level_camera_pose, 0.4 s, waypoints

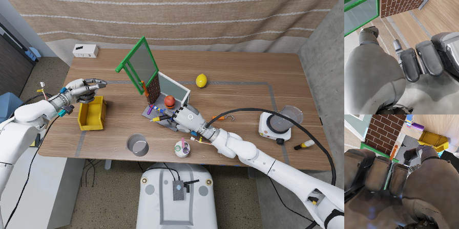R -34 696 313, -61 66 44, 35 72 -60, 17, tips -51 -149 234, -50 -174 235, -26 -143 137, -5 -145 133, 14 -152 126. L -300 609 425, 97 22 9, -22 66 72, 37, tips -62 146 218, -61 193 219, -29 154 120, -8 155 117, 11 162 110. Camera 863, -2 91 42, 100 2 0
R492674328439566544535572440017t500500500i500500500m500500500r500500500l500500500 L425652356597522509478566572037t500500500i500500500m500500500r500500500l500500500

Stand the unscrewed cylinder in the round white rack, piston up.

R492673329439566545535572440007 L437655349596529507481543588040
